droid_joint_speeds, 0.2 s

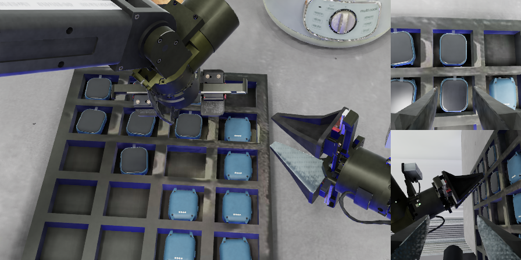R joints 18 99 27 66 -45 82, 330 -70 140, 45 89 -10, -3 -10 -99, 52. L joints -34 115 87 -38 -14 -41, 405 61 76, 42 -4 -91, 12 -99 10, 42. Camera -34 -38 625, 58 11 -80, 19 -98 0

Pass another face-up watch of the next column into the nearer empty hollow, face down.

[-0.22, 0.22, 0.04, 0.49, -0.18, 0.35, 0.41, -0.06, 0.22, 0.12, -0.01, -0.10, 0.02, 0.52]
